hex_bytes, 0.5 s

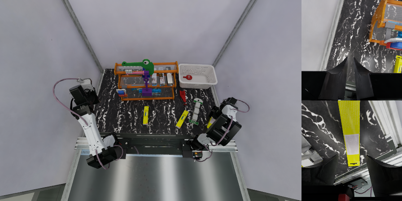R 493 908 326, 15 98 15, 81 -3 -59, 67. L -374 678 409, -16 57 81, 98 0 20, 14. Camera 975, -1 87 49, 100 1 0

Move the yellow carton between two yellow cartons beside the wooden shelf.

81081D8097FD7FB806364800800800800800800D5B
